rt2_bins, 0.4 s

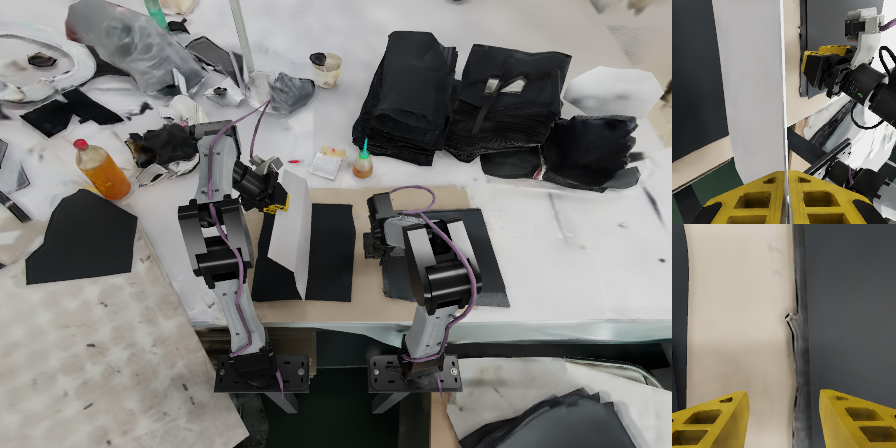R 323 -118 59, 27 -3 -96, 3 -100 3, 37. L 340 129 252, -9 -65 -75, 0 -75 66, 1. Camera -151 19 1009, 51 -1 -86, 0 -100 1

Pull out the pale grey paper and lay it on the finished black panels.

0 128 117 118 129 127 129 155 126 91 124 122 136 128 255
